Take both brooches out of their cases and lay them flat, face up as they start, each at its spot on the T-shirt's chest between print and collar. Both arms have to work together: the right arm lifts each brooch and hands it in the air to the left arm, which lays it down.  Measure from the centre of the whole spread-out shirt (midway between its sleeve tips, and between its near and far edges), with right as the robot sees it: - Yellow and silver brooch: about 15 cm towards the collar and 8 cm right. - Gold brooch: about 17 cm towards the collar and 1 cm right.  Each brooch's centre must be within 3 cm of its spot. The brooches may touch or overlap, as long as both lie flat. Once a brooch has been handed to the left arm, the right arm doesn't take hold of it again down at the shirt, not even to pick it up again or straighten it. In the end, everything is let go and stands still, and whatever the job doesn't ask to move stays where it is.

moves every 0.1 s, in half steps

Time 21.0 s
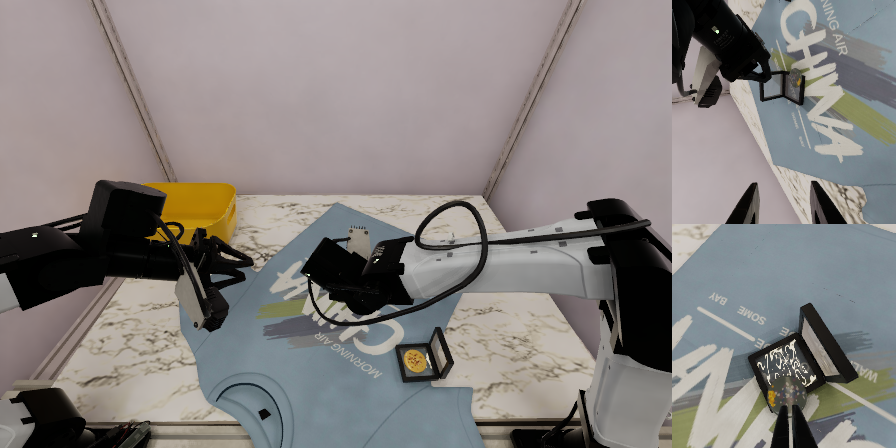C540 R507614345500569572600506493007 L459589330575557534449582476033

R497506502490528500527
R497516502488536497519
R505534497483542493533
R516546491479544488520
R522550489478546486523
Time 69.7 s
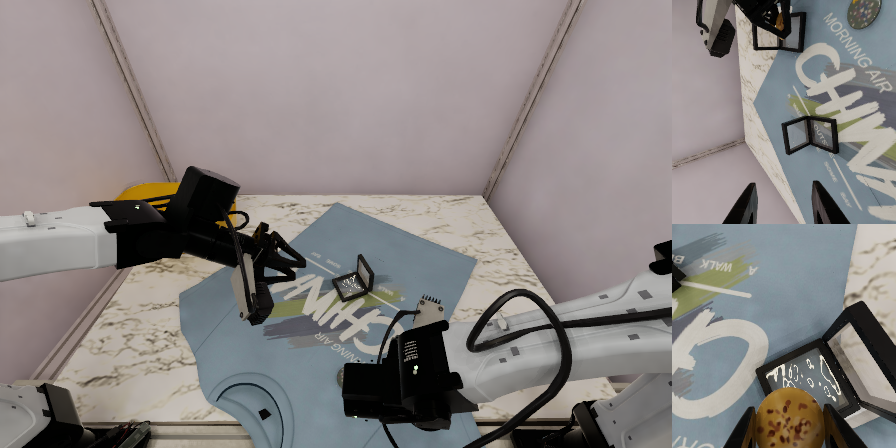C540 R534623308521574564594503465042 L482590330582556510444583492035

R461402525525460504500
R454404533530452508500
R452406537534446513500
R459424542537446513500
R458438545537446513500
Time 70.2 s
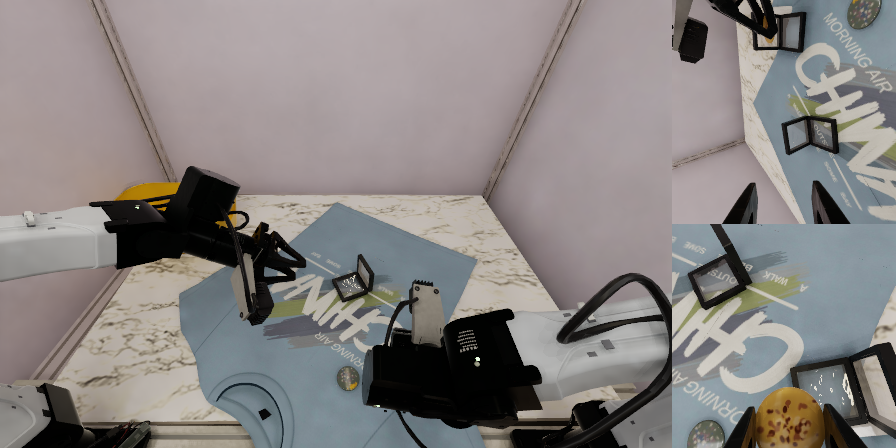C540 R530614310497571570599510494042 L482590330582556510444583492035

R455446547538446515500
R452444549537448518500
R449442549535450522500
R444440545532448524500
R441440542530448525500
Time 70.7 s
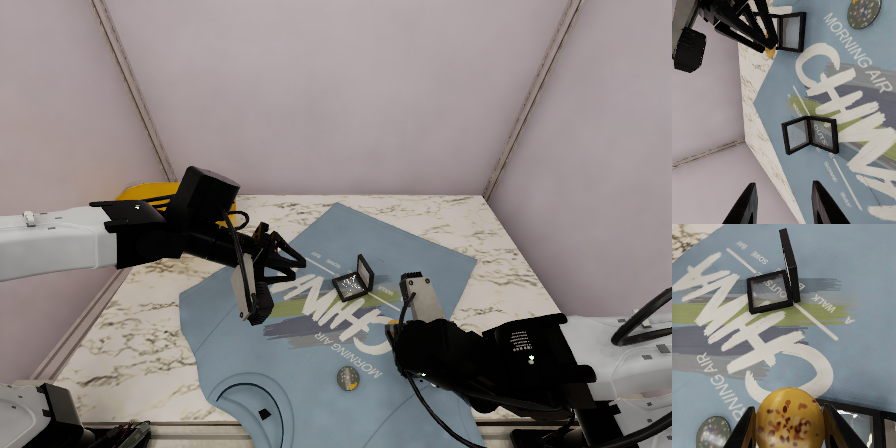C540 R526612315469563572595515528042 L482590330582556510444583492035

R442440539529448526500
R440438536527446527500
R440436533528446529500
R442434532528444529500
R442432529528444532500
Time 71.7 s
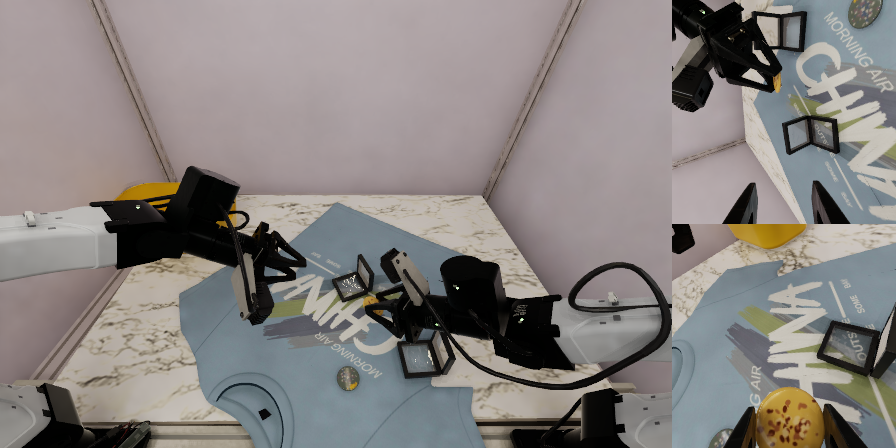C540 R515609325421545543556524579042 L482590330582556510444583492035

R450434519529440531500 L550518501
R457430516527456527500 L543514501
R456420517528458529500 L544510503
R457414519528462529500 L539504506
R461422525527464527500 L543504506
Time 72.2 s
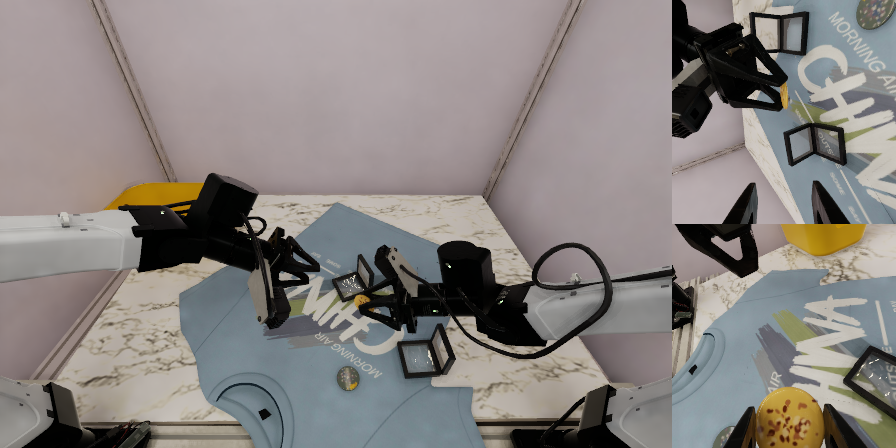C540 R511608326409536521531524592042 L488593330582557509444582493035

R470432527524476523500 L535506504
R474438521522480521500 L529506506
R474438519522482521500 L526504506
R477440526521482519500 L530502503
R478444531523484518500 L530504501
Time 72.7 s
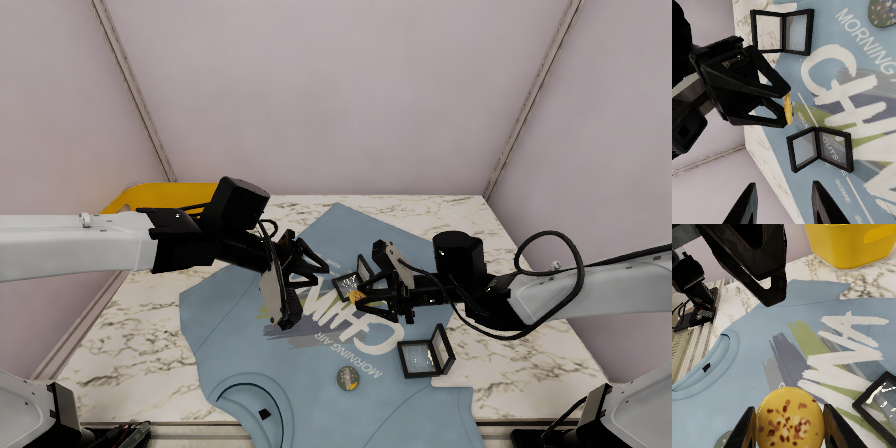C540 R509606327405530509516523596042 L492594330582557510444582493035

R478444528523484518500 L530504501
R479446525522486516500 L528506502
R482450523519490516500 L524504503
R485452523518496514500 L517502503
R487454524517500513500 L514500502
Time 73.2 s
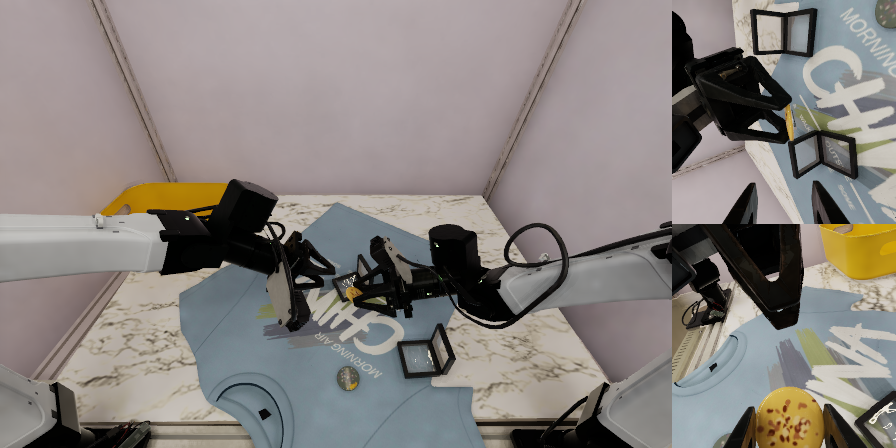C540 R507605327404527502508521597042 L495595330582557510444582493035

R489456525515502511500 L511498502
R489456525515502511500 L511498502
R490456527514504510500 L511500502
R490456527514504510500 L513498501
R490458527514504510500 L513498501
R490458527514504510500 L511500502
R490460527513504511500 L511500502
R490460527513504511500 L510500500
R490460527513504511500 L510500500
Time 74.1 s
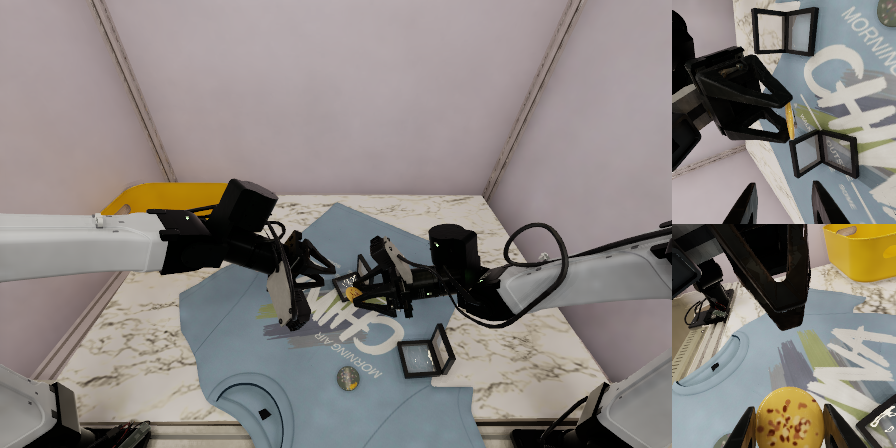C540 R507604327403526501506520598042 L495595330582557510444582493035

R490460527513506511500 L510500500
R490458527513506511500 L512500499
R491462526511506509500 L512500499
R494470522509506506500 L510500500
R494472522509504506500 L508502501
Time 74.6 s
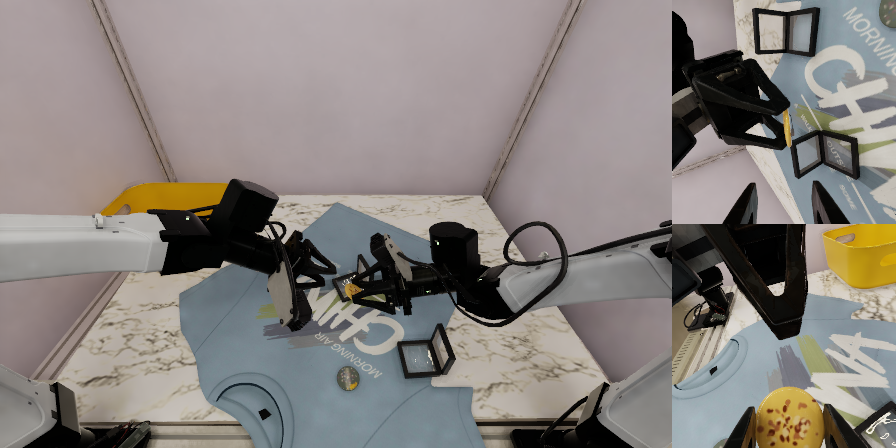C540 R507603328403524501506518598042 L495595330582557510444582493035

R494472522509504506500 L508502501
R495472521509506506500 L508502501
R496476518506504505500 L508502501
R494476516506504505500 L508502501
R494476516506504505500 L508500501
R494476516506504505500 L507500500
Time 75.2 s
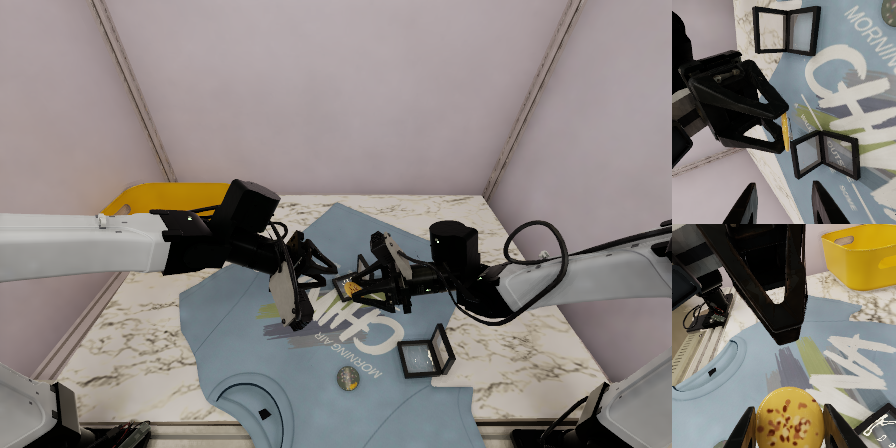C540 R506602328403524502506518598042 L496595330582557510444582492035

R494476516506504505500
R494476516506504505500
R494478516506504505500
R498484514505504504500
R500490510
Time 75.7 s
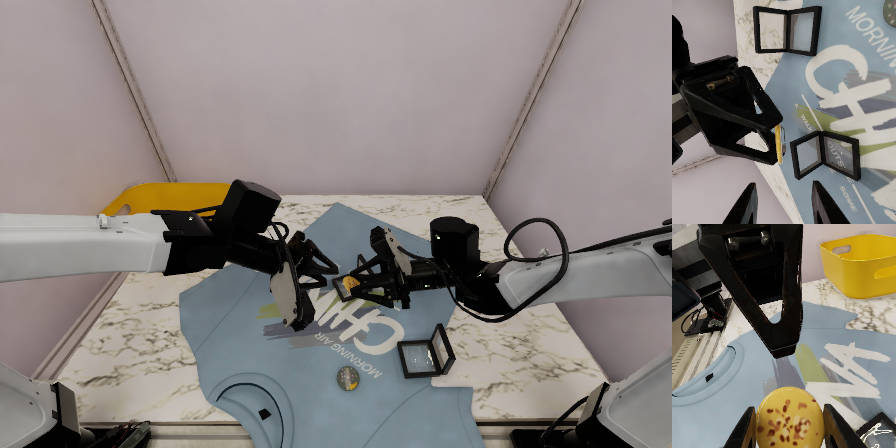C540 R506600330402522502506515599042 L496595330582557511444582492035

R500496507
R499496506
R499496506
R500500503 L509504499
R500502500500500500500 L519508496
L528512495
L529514496
L526512499
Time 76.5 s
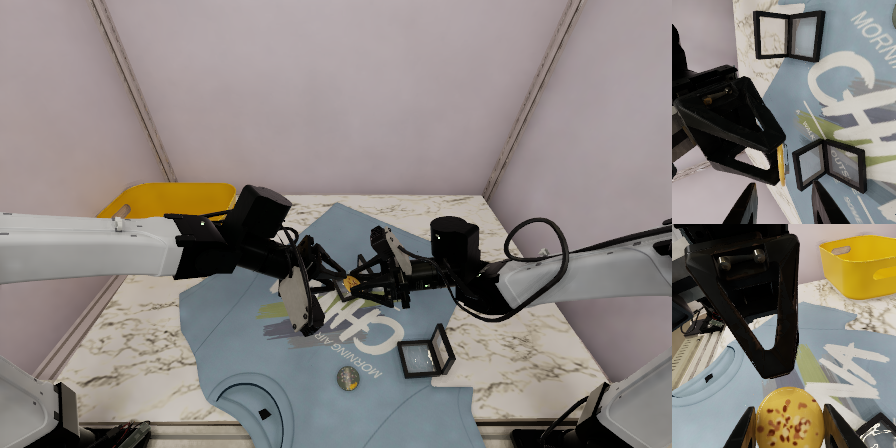C540 R506599330402522503506515599042 L500597329582557510444582492035

L518506502
L515506504
L513506505
L515508504
L517510503
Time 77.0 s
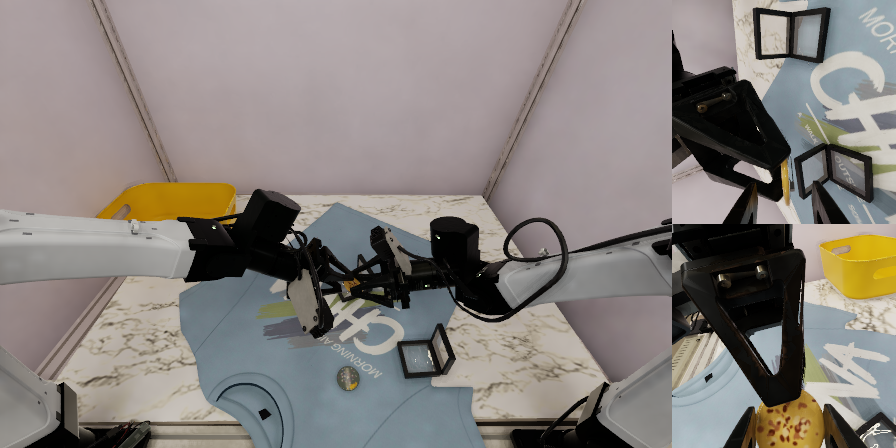C540 R506600330402522503506515599042 L503599329582557510444582492035

L513508501
L507504503500500500495
L502500503500498500495
L500500503502498499494
L500500503500500500494
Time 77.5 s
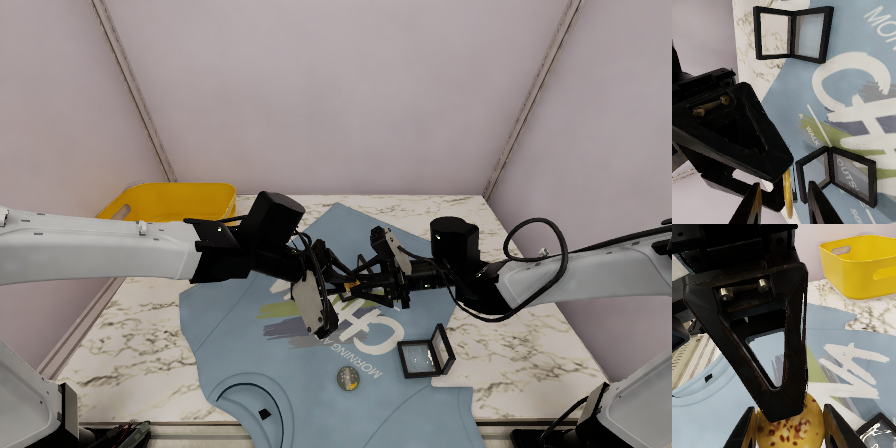C540 R506600330402522503506515599042 L505599330582557511444582492029

L498502501500500500494
hold
hold
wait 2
L497504500500500500495
L499504498500500500495
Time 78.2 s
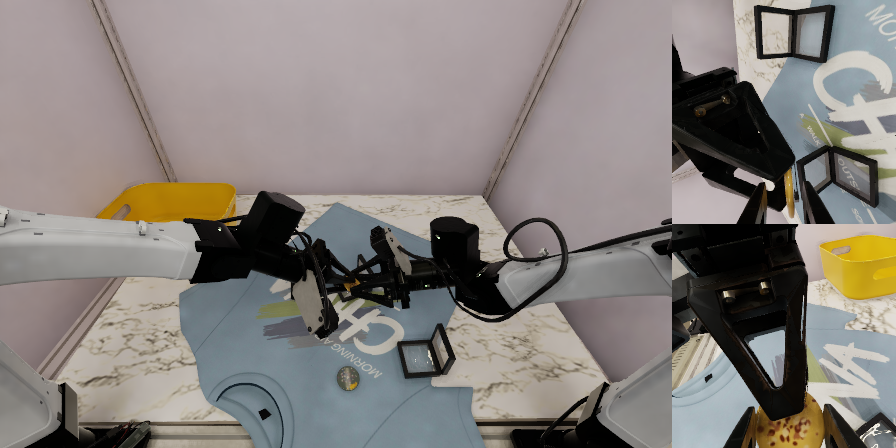C540 R506600330402522503506515599042 L505599330582556511444583492022

L497504500500500500494
L497504500498500501494
L497506500500500503494
L497504500500500503494
L497506500498500501495
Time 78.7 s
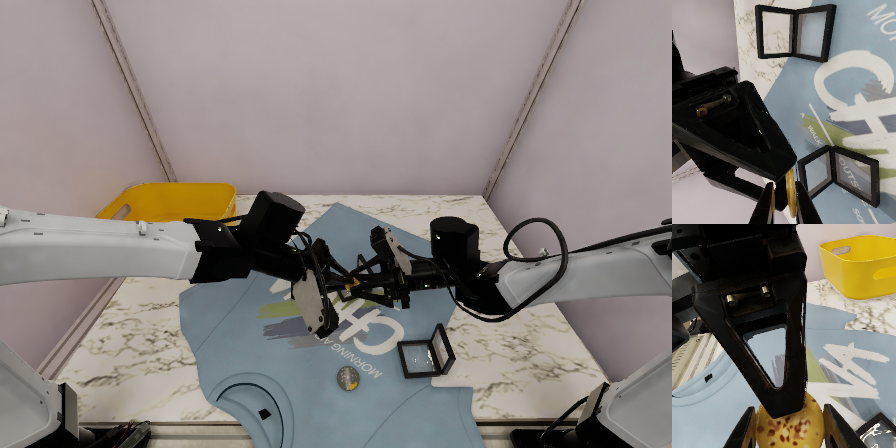C540 R506600330402522503506515599042 L505599330582556511444583492012

L497504500498500501495
L499504498500500500495
L499502498500500500495
L500500497500502500495
hold
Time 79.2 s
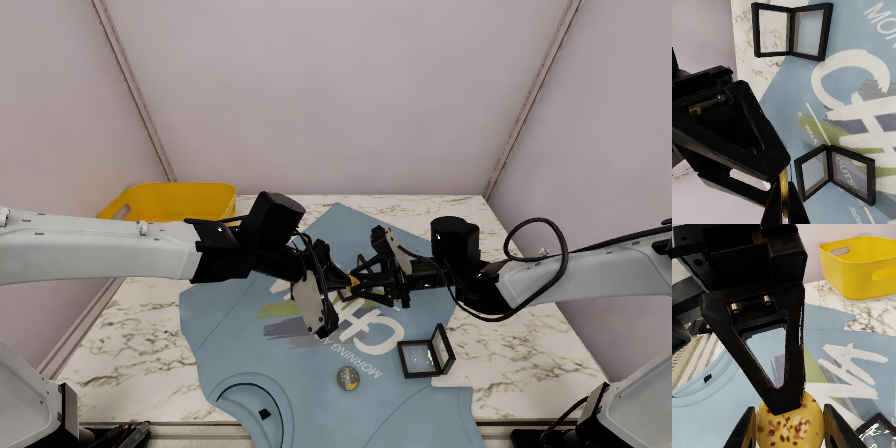C540 R506599330402521503506515599042 L505599330581557512444582491003

hold
hold
L500500497500502500507
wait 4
R500502500500500500518
R500502500500500500518
R500502500500500500514
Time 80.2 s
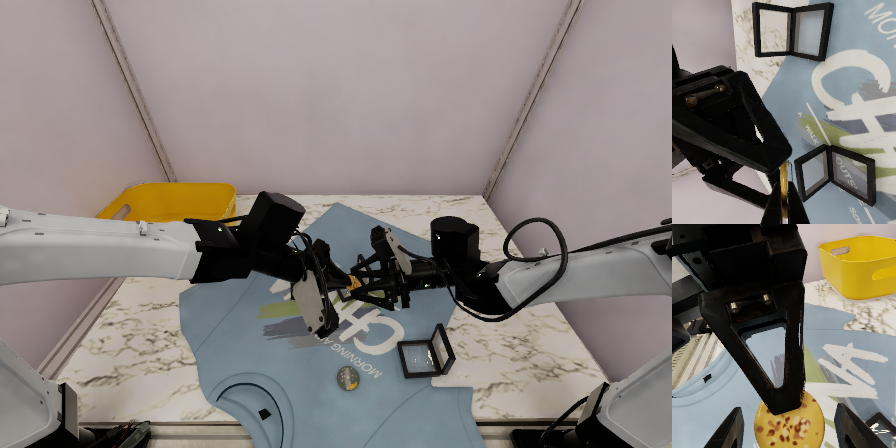C540 R506600330402522503506515599058 L505599330581557512444582491003

hold
hold
hold
R516492501
R530484501
R554474500499504498500
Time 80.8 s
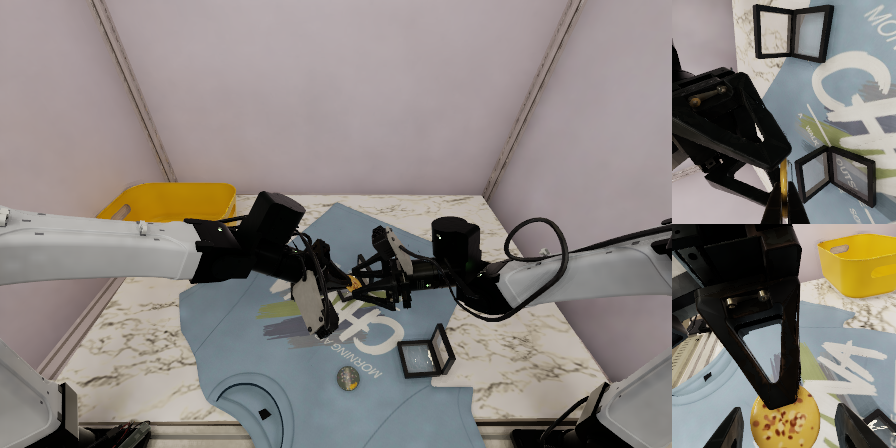C540 R508600331403522504507516598059 L505599330582557511444582491003

R576460500500508497500
R589456500503514493510 L490510490500498503500
R593464502503520490510 L482522478499498506500
R566486497499514488506 L481522477499498506500
R568504498496520483509 L466536466500494510500
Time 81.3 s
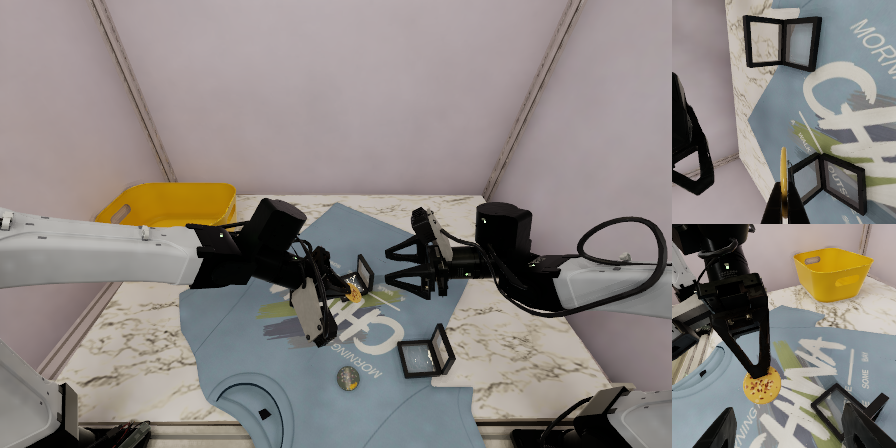C540 R522590333404523515518512598069 L504603327580559509441581491003

R572510505494528482509 L456534460501490509500
R566512507496528483507 L460524468503488508500
R577502514497534482510 L458522466503486508500
R580504516498536480509 L458522469503482508500
R569512514496532481506 L460522475502484506500
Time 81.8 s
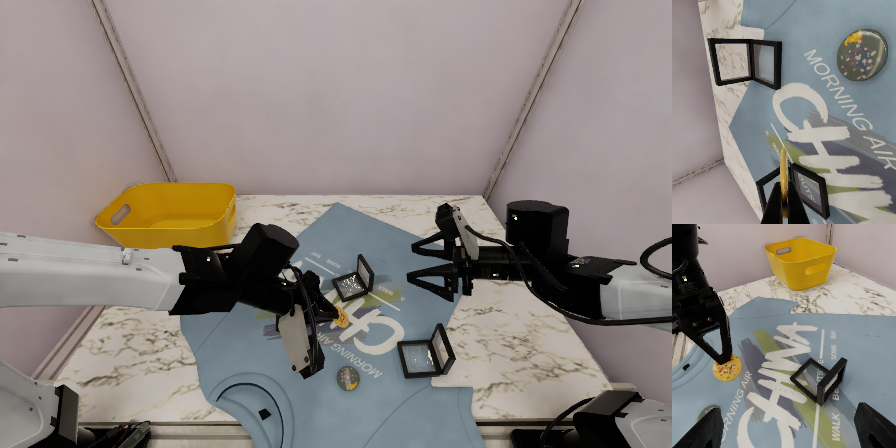C540 R535589335410529531536511593085 L498610318575565510435576490003

R577508514496534481510 L456528470500482507500
R581510513496536481510 L456530470500482507500
R571512513494532482507 L461526476500482507500
R549510509498522487500 L460530472500482507500
R521514502497510490500 L460532475500482507500
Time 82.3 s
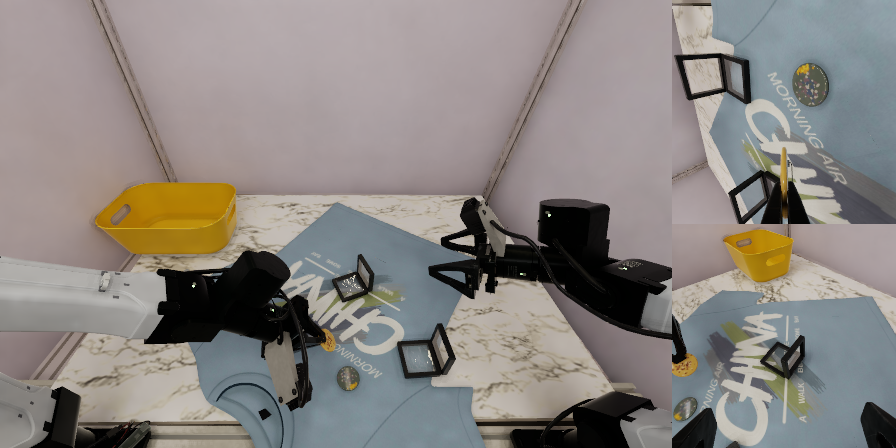C540 R546588337419535546552508585093 L492617310570570512431571487003

R511514502497506492500 L456544473500482507500
R507510500498504494500 L458548476500482507500
R506506501 L473542493501484502500
R506504501 L482538503503484498500
R506504501 L490532510504486495500
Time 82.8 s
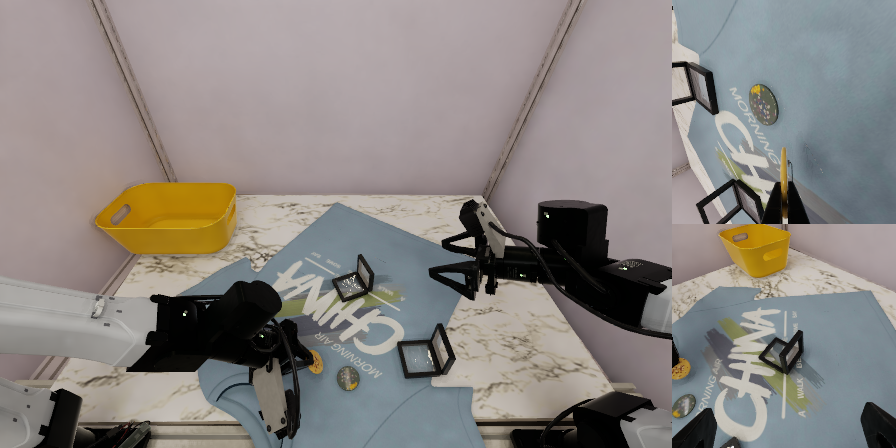C540 R546589337420537547553508584093 L487625305567573514428568485003

R504502499 L493534510503488498500
R504502499 L491536509502490499500
R504502499 L491532509502490499500
R506502501 L490524507500490500500
R504502502 L489518505500490500500
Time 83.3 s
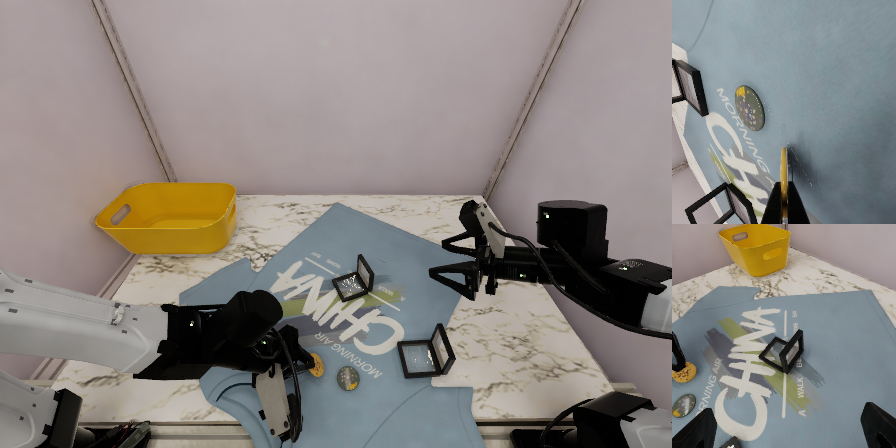C540 R546589337420537547553509584093 L487630305567572515429569485003

R503502500 L489512505500490500514
R503502500 L488512504500492500511
R506502501 L486514505500492503508
R506502501 L483516504500492503500
R506502501 L483516504498492504500
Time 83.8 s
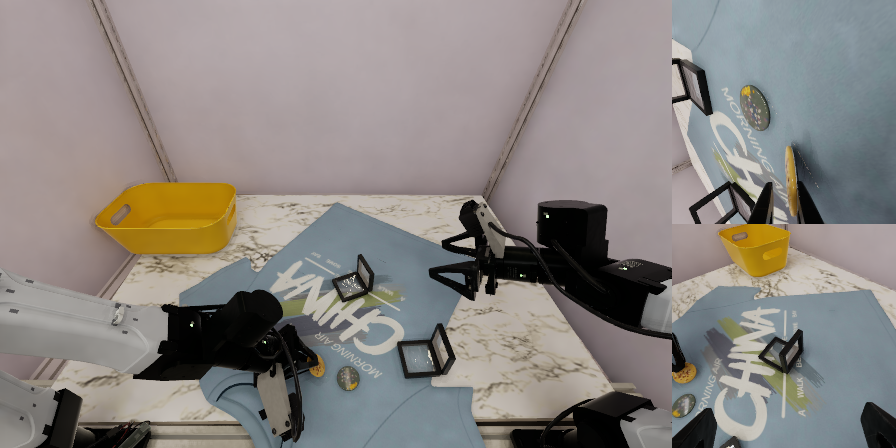C540 R546589337420537547553508584093 L488629305568571516430570485015

L483516504498492504500
L482512503498492504513
L480510502498492504513
L474508501498492504522
L468504501498492504514
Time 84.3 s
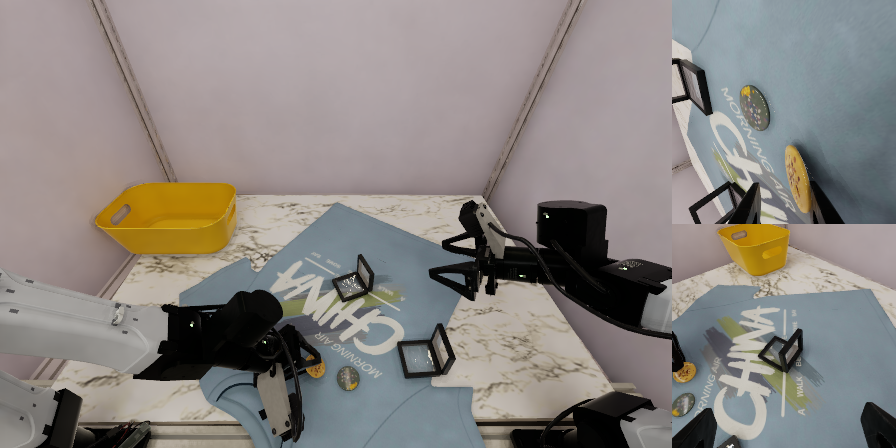C540 R546590337420538547553508584093 L488629305568572515430570485035

L459500497500492503509
L453494497500492503500
R500496500 L444484494500492503500
R500496500 L438480493500492503500
L428470495500492503500
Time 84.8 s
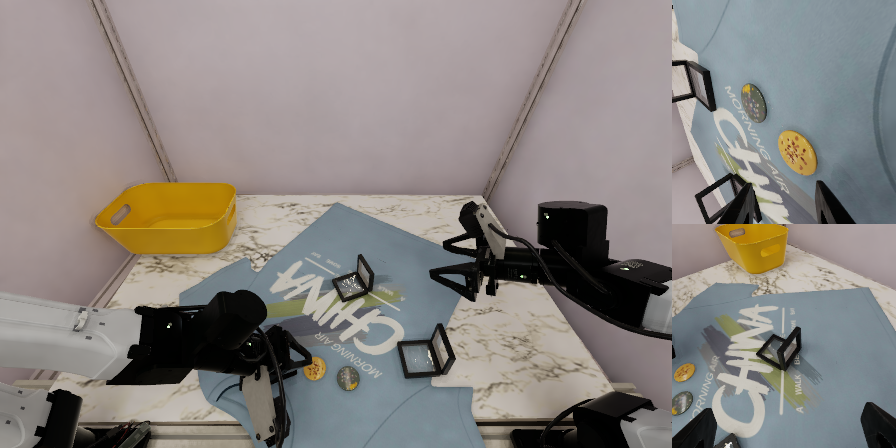C540 R547590337421539547554507584093 L482625303569571516431571485040

L421466500498490504500
L419458514498486504514
L419454521497484507514
R498496501 L433478516497488510509
L439478524496486508521
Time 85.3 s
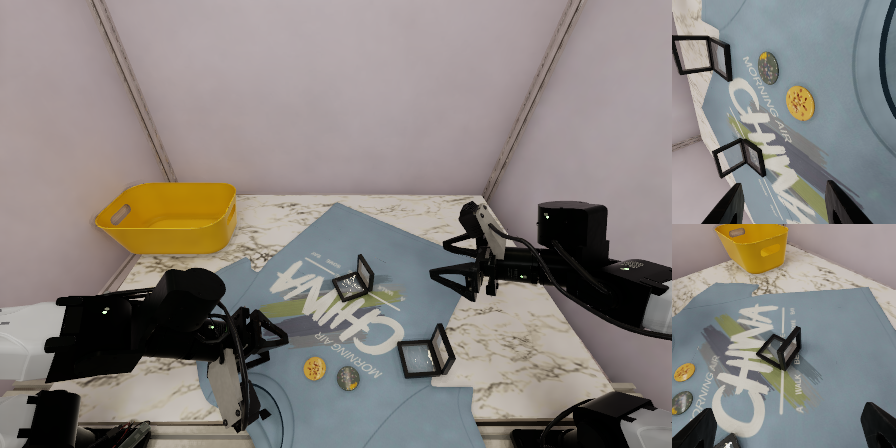C540 R547590337421539547554507584093 L472614306569569521434572481056

L451470531496486505521
L454458538498484501514
L468462528500490500500
L471470521500492500521
L471480518500492503521
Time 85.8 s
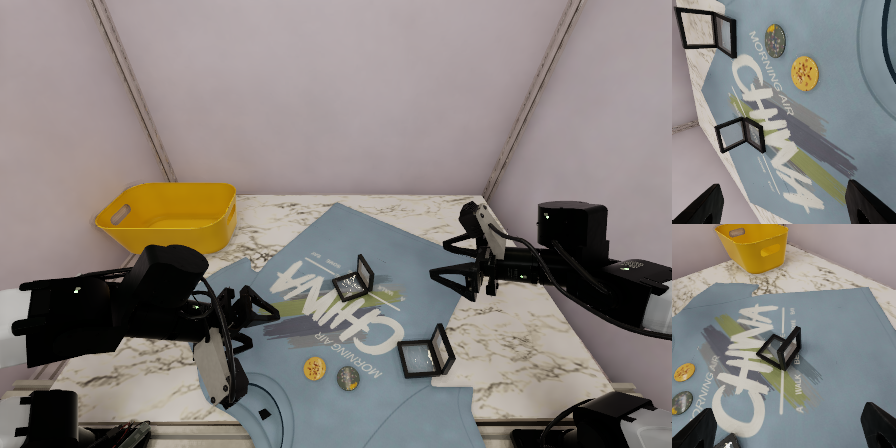C540 R547590337421539547554507584093 L466608311567569525435572476087

L472480523498490501514
L476474522502490499500
L480476520502492499500
L482480516502494499500
L482480516502494499500
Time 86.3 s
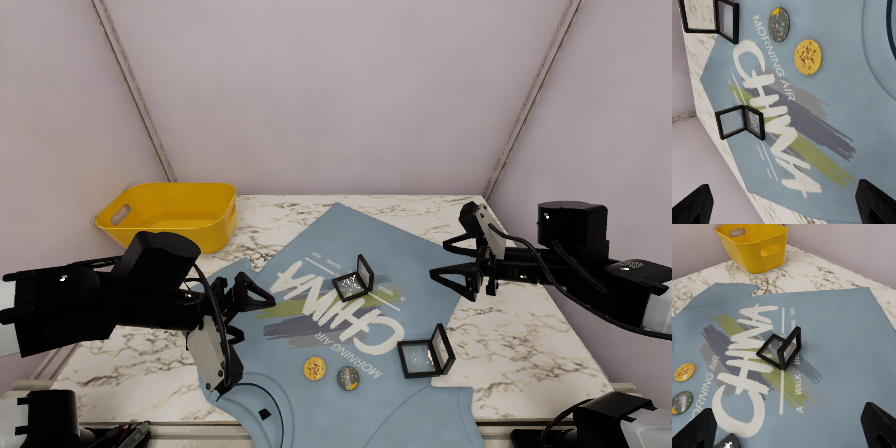C540 R547590337421539547554507584093 L463605315566570528436572473094

L482480516502494499500
L482480516502492499500
L485482513502494499500
L487488509
L490492507
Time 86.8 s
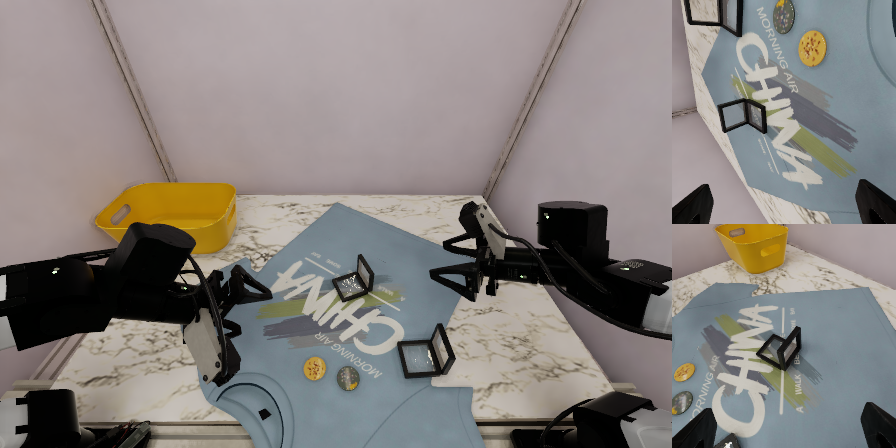C540 R547590337421539547554507584093 L462603316566569529436572472094

L491494504
L492494506
L492492506
L492492506
L492492506
L492492506
L492492506
L492492506
L493494505
L497498502
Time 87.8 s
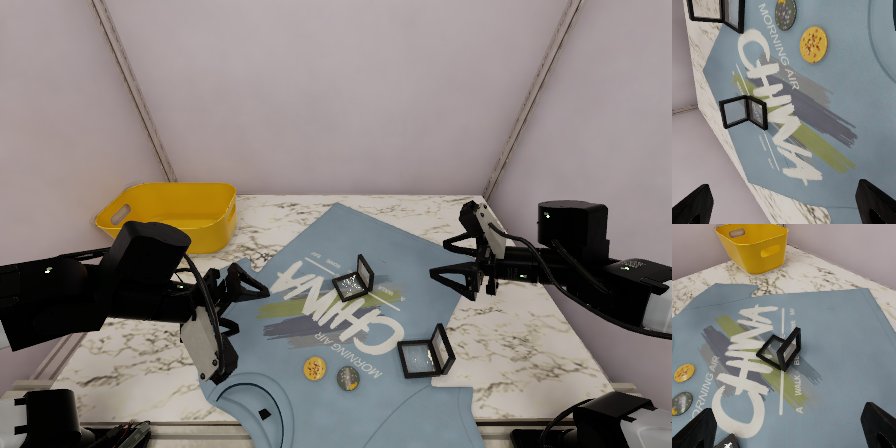C540 R547590337421539547554507584093 L461602316566569530437573472094

hold
hold
hold
hold
hold
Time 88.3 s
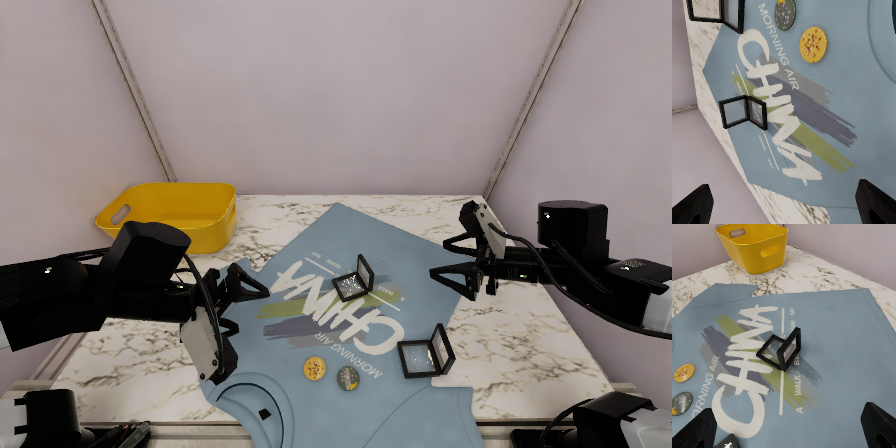C540 R547590337421539547554507584093 L461602316566569530437572472094

hold
hold
hold
hold
hold
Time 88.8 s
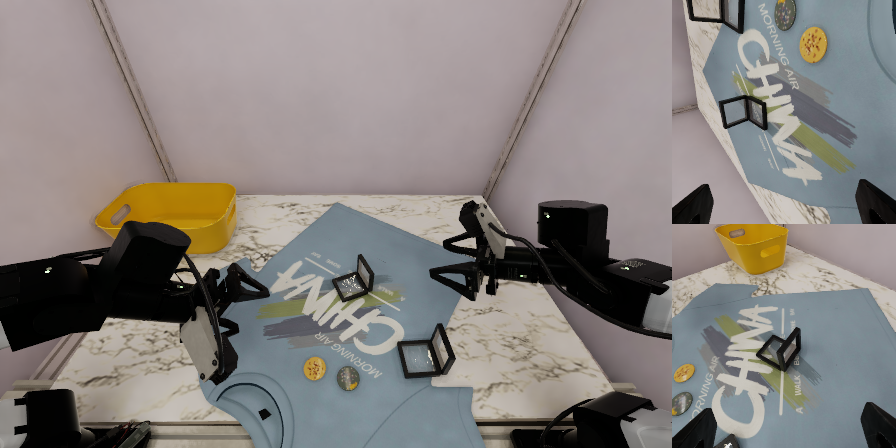C540 R547589337421539548554507584093 L461602316566569530437572472094

hold
hold
